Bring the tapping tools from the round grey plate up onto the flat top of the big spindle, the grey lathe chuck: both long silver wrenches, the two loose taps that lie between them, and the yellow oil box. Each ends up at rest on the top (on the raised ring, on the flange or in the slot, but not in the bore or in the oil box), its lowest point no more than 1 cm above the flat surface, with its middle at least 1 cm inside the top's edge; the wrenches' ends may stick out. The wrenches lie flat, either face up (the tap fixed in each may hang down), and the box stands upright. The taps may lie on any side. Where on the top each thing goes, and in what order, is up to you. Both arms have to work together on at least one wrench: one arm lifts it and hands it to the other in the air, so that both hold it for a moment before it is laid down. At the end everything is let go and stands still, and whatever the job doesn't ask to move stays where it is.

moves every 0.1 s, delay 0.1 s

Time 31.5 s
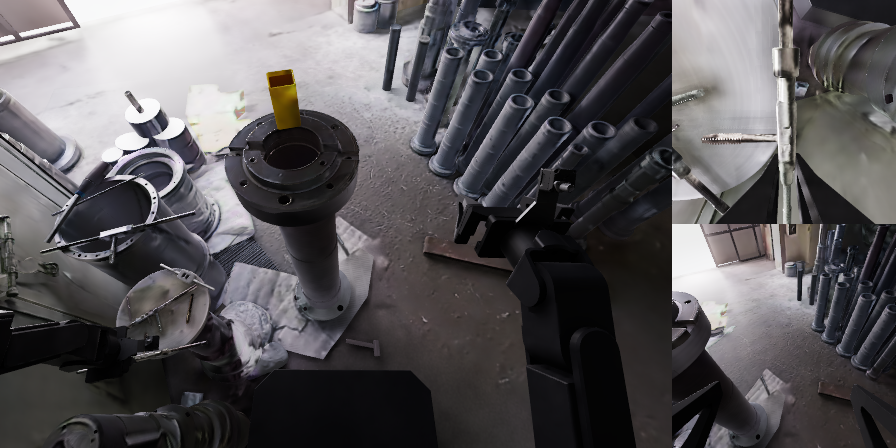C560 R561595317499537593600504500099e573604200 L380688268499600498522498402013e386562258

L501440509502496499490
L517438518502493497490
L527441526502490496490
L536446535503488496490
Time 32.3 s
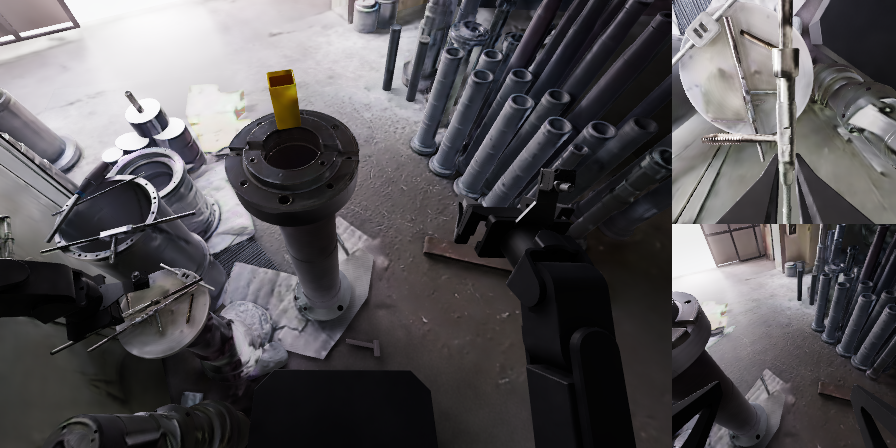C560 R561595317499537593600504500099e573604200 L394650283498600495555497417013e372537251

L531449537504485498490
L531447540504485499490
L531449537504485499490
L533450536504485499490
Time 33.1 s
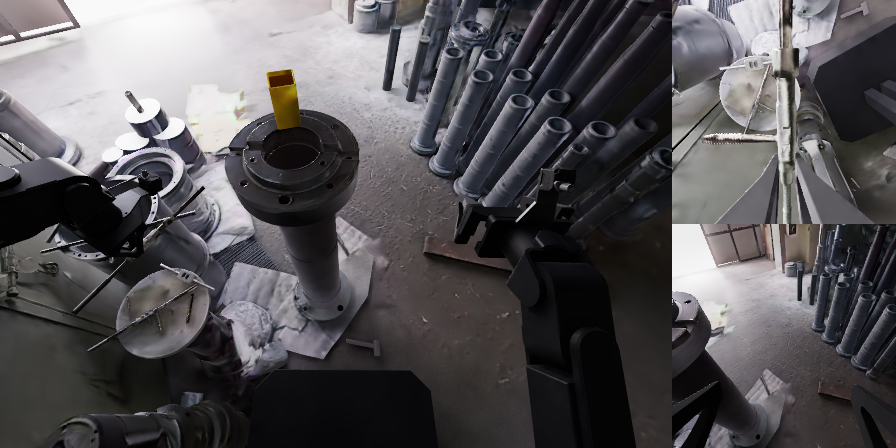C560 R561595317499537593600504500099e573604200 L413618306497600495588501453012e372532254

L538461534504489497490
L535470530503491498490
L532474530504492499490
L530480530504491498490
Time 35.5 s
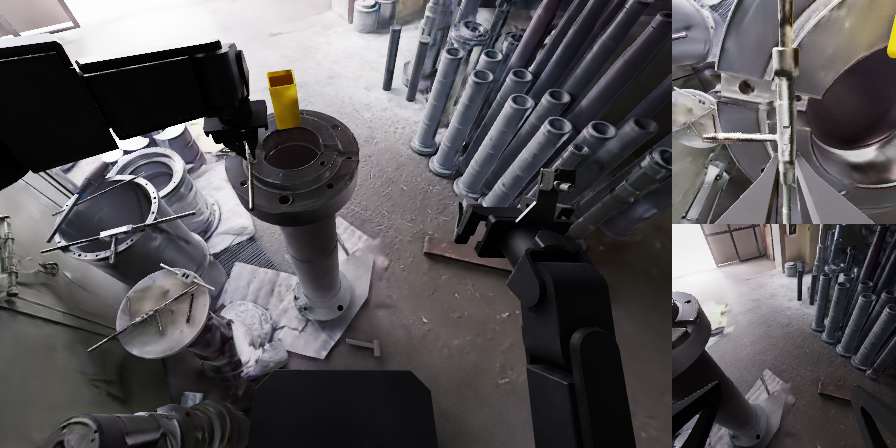C560 R561595317499537593600504500099e573604200 L458608349501600498599500516013e411535300

L500501502
L499499503
L500499503
L500499502
L500499502
L500499502
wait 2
L500499502
L500498502
L500498501500500500516
L500499501500500500516
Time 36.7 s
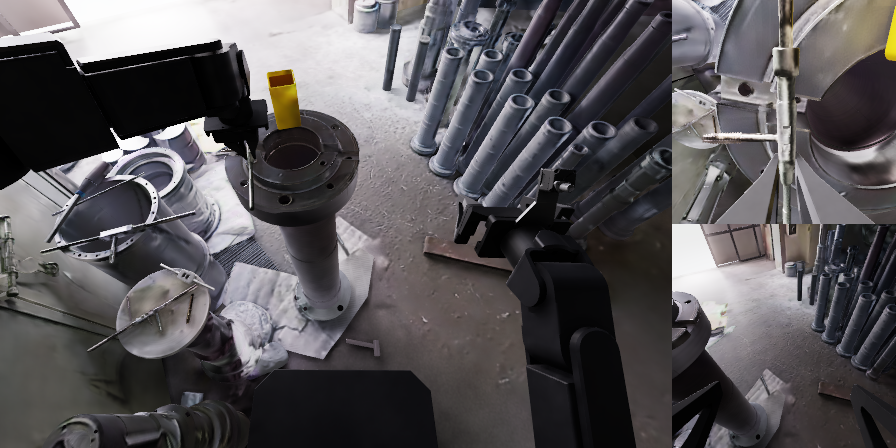C560 R561595317499537593600504500099e573604200 L458608350500600499599500516013e411535300

L500499501500500500514
L500499500
hold
hold
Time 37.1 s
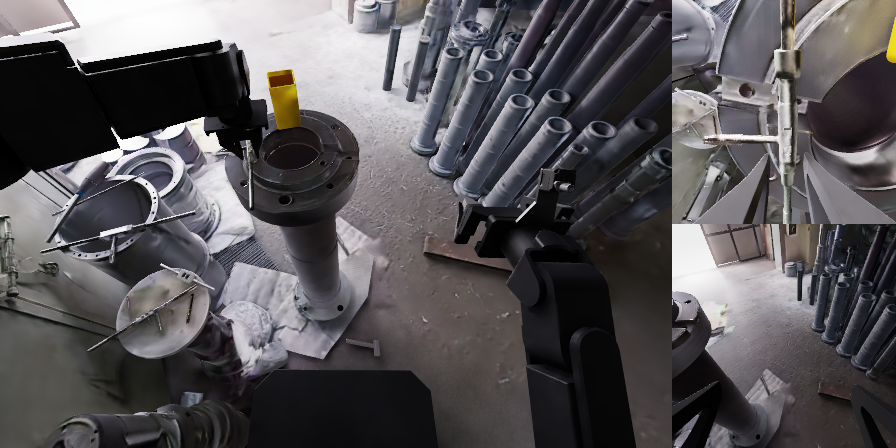C560 R561595317499537593600504500099e573604200 L458608350500600499599500516027e411534300

hold
L500488499
L500476499
L488470494502504500500
L478471487502507500500
L463487479500506501500e465479479
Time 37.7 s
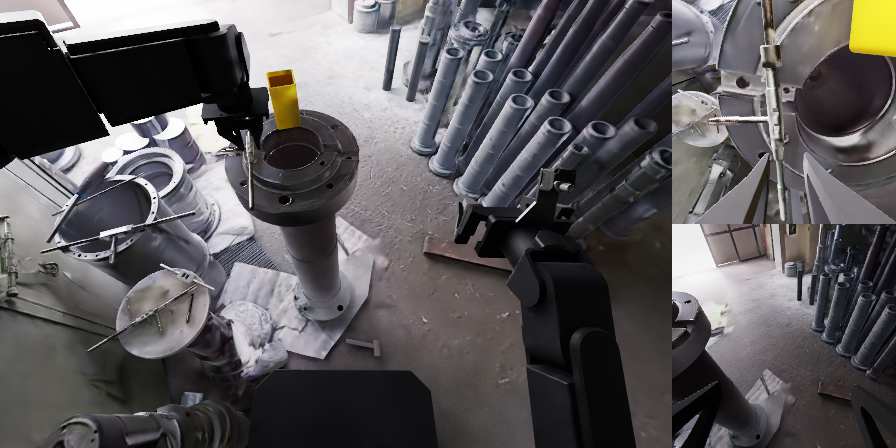C560 R561595317499537593600504500099e573604200 L458599347501600499600499510027e408530298

L459498479501506502500e466483477
L465505476500508501500
L468509476500509501500
L468515478500507501500
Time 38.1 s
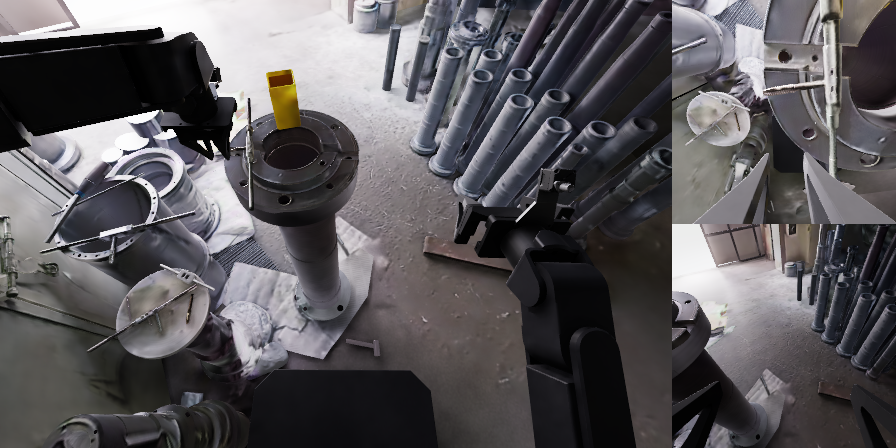C560 R561595317499537593600504500099e573604200 L445600341500600500600500498027e397526291

L469519478499507501500
L471526477498507501500
L472528478499507501500
L474529480499506501505
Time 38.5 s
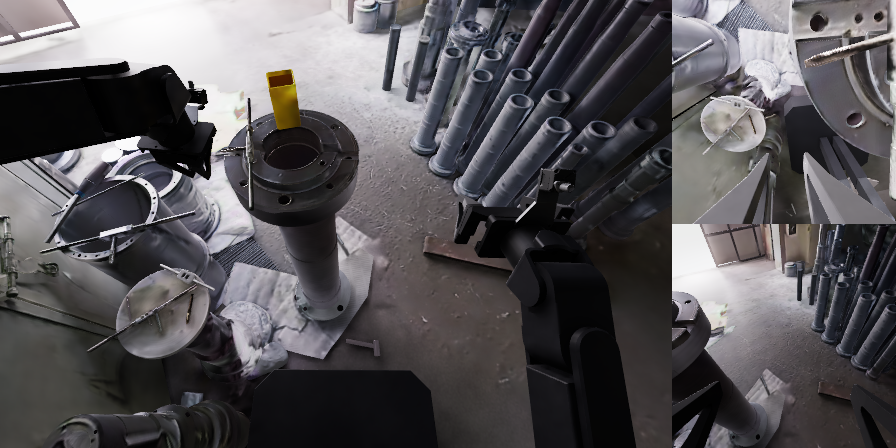C560 R561595317499537593600504500099e573604200 L436608335500600501599501485027e390527284

L474530480498506501505
L474531483499506502505
L471531484499504502500
L470532484499504502500
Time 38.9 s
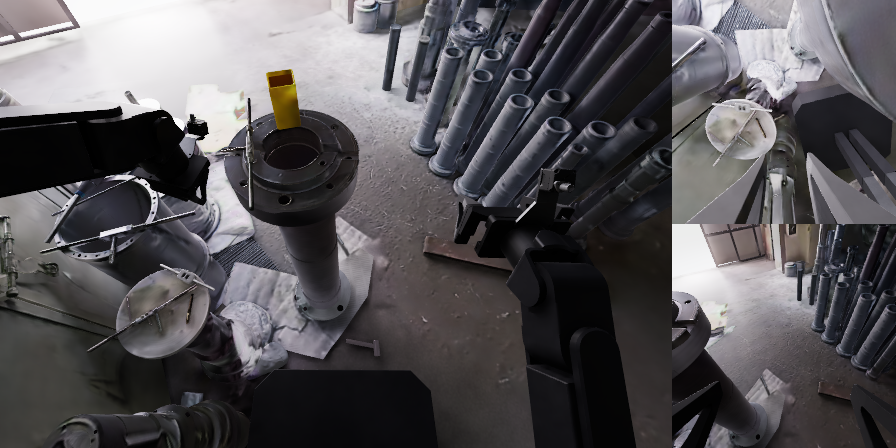C560 R561595317499537593600504500099e573604200 L432620329500600501596500472032e387531280

L468531484499504503500
L469531483499505502500
L469531484499505502500e492513485
L467531483499504503500e493514486
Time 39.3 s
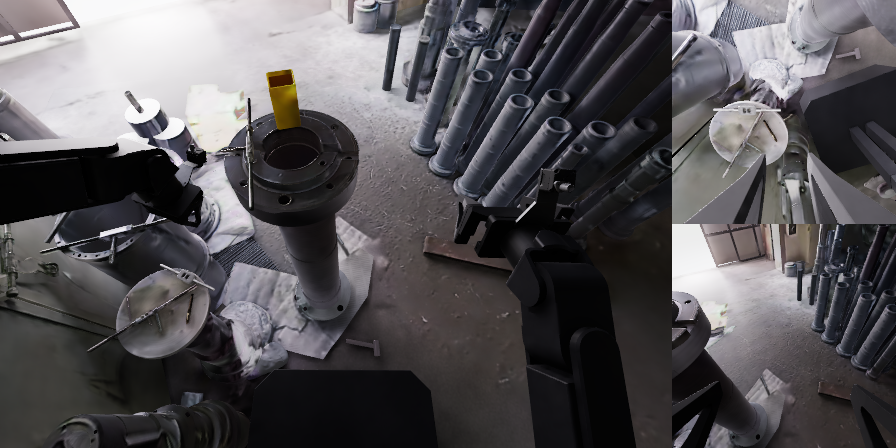C560 R561595317499537593600504500099e573604200 L424632323499600501592502460032e385535278

L469531484499503502500
L470527488500504502500
L469529487500504502500
L468533481499505503500
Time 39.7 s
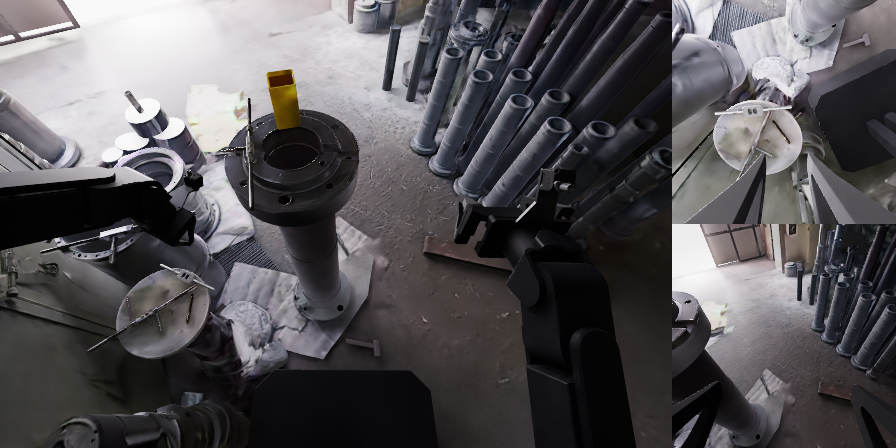C560 R561595317499537593600504500099e573604200 L418643320500600502588501452032e385539275

L468532481499505503500
L470530483499505503500
L471530485499505503500
L472531484499506503500
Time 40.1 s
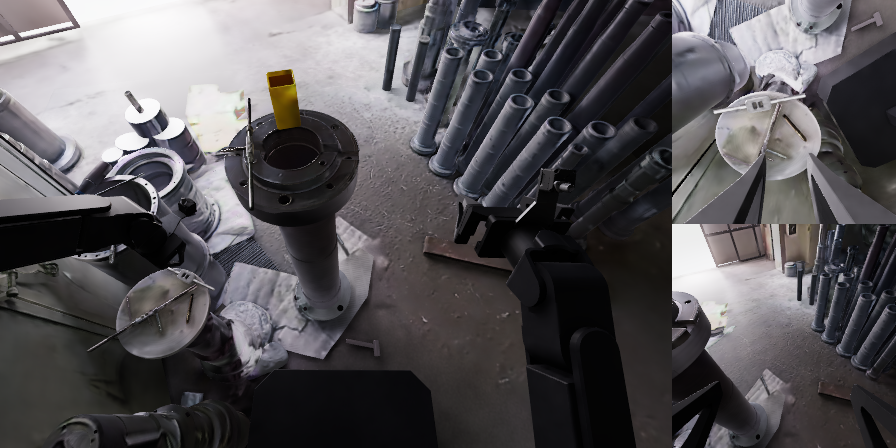C560 R561595317499537593600504500099e573604200 L409654314499600503583502444032e385543274

L475532485500506503500e505519496
L480532486499506501500e507521497
L479532485499506501500
L476529492501506502500
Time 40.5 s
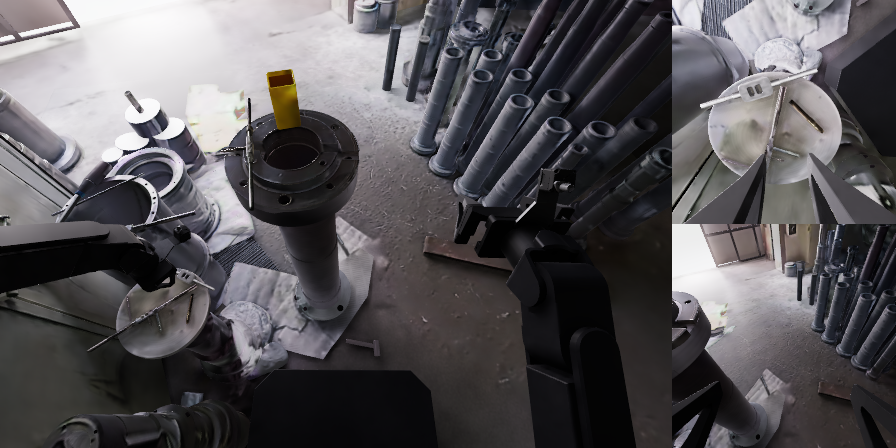C560 R561595317499537593600504500099e573604200 L401666307498600502576503435032e388550273

L477530489500506502500
L476532484499506503500
L481523487499504503500
L482518491500503503500
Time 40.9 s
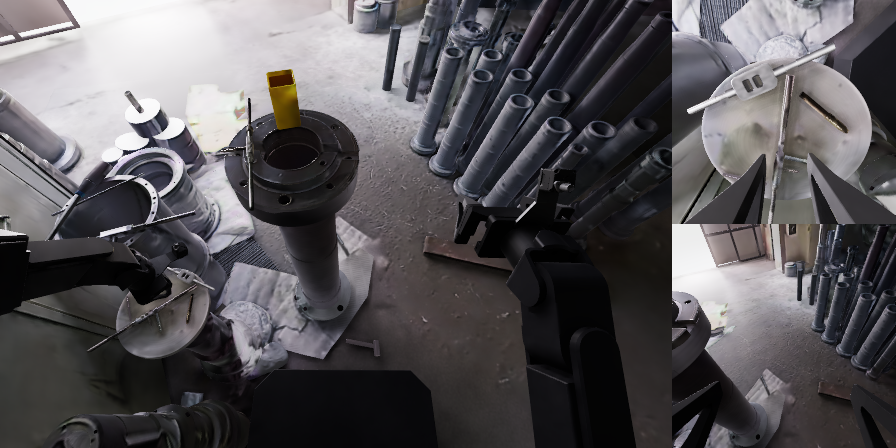C560 R561595317499537593600504500099e573604200 L394678303497600503569504427032e393558274

L485516494501504501500
L486517491499503502500
L488515491499502502500
L490511494500502502500
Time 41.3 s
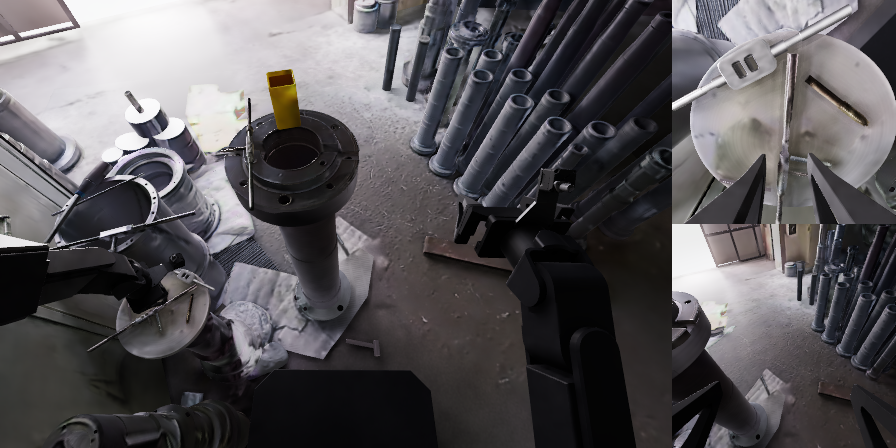C560 R561595317499537593600504500099e573604200 L391684302498600505565505424032e397563275

L490509494499502502500
L492508494
L493508495500501501500
L494507495500502501500
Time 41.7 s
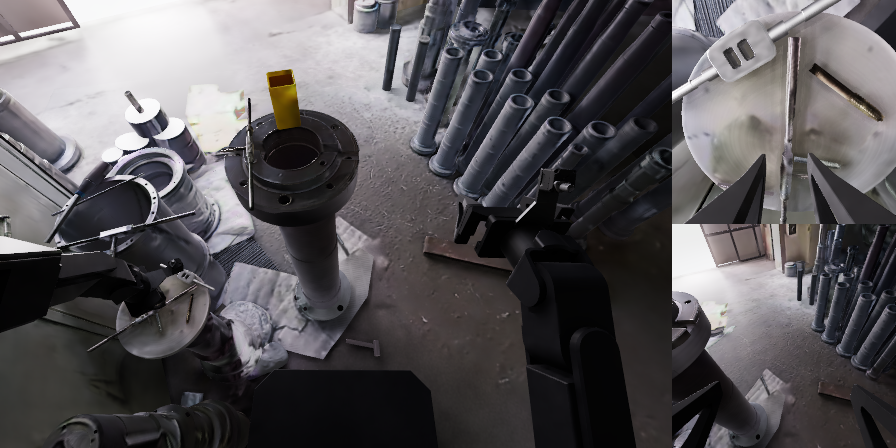C560 R561595317499537593600504500099e573604200 L389686301497600505563505423032e399566275

L493507494
L495506495
L497504496
L498502497
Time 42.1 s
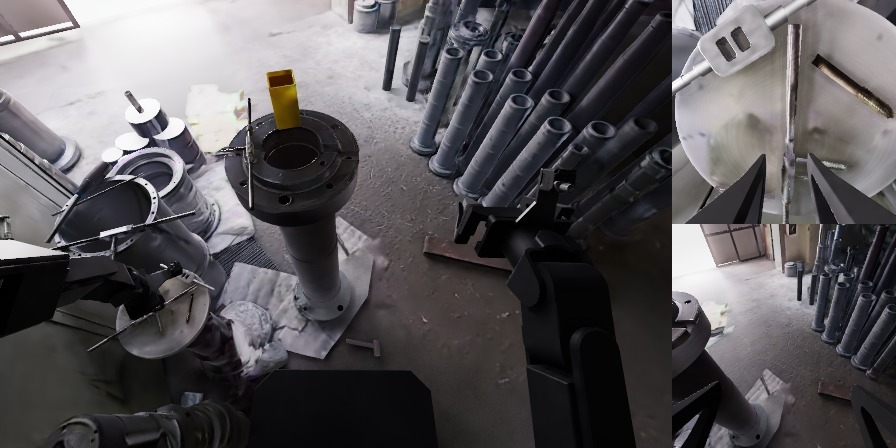C560 R561595317499537593600504500099e573604200 L388688300497600505562506422032e401567275

L498501497
L498501497
L498501497
L499501498
L499501499
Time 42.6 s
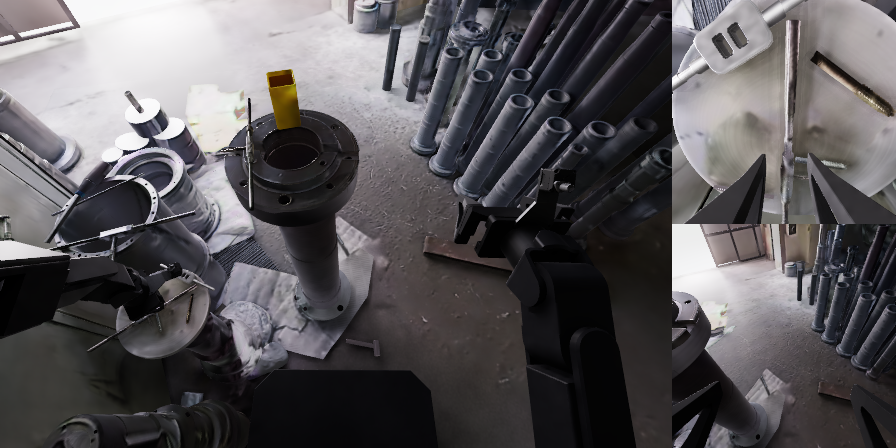C560 R561595317499537593600504500099e573604200 L387688299496600504562506422032e401568275

hold
hold
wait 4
L499504500500502500500
L500507500
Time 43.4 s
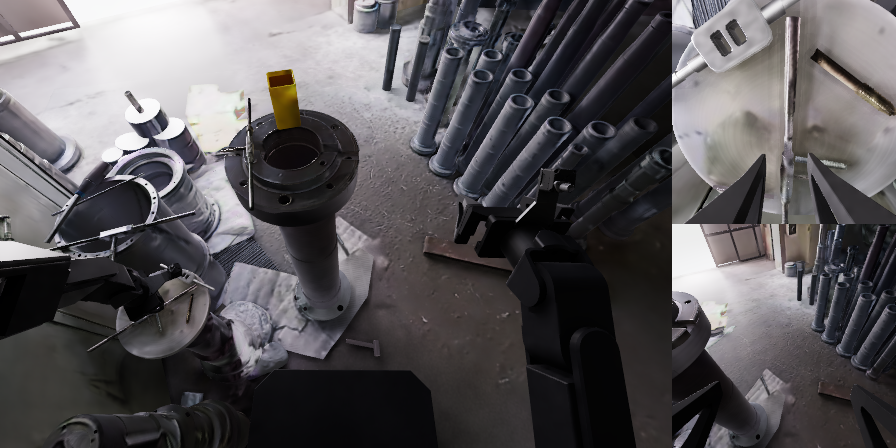C560 R561595317499537593600504500099e573604200 L387689299497600504562505421032e402568275

L500509499500502501500
L500506500
L497505500
L496505501
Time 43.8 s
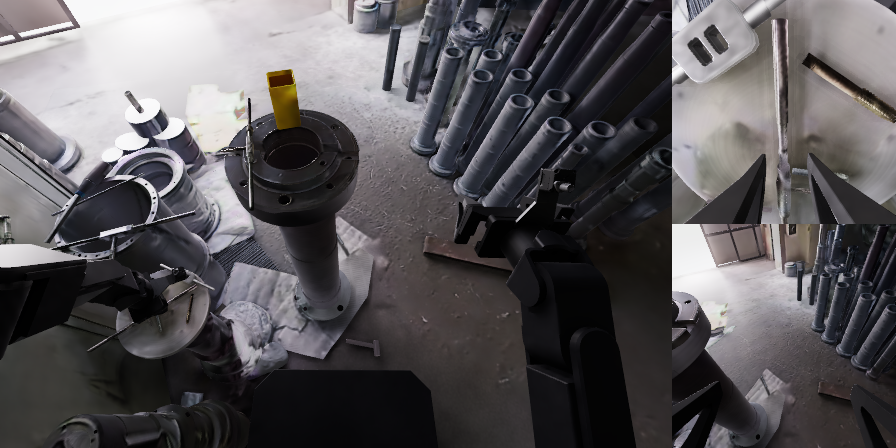C560 R561595317499537593600504500099e573604200 L388692299497600504559505420032e406572275

L497504500
L498503500
L497502501
L497501501
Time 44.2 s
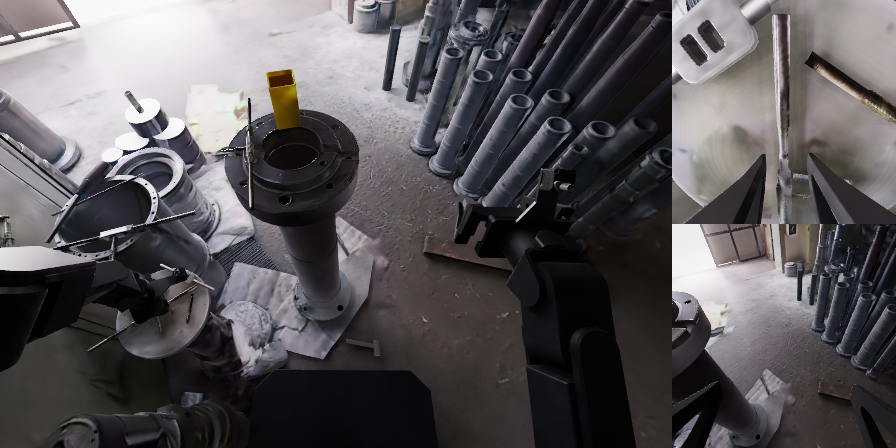C560 R561595317499537593600504500099e573604200 L388693299497600504559505420032e408574275

hold
hold
hold
L499500500500500500467
